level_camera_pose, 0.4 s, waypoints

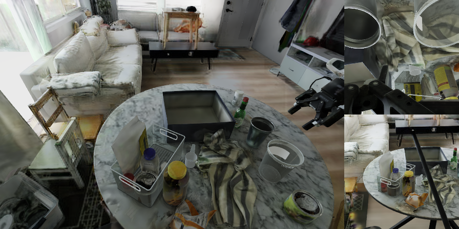R 442 351 434, -53 85 -2, -8 -7 -99, 88. Camera 585, 3 62 78, 100 -5 0
R611588358447585498492493401088

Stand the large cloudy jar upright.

R611587357447585498492493401088
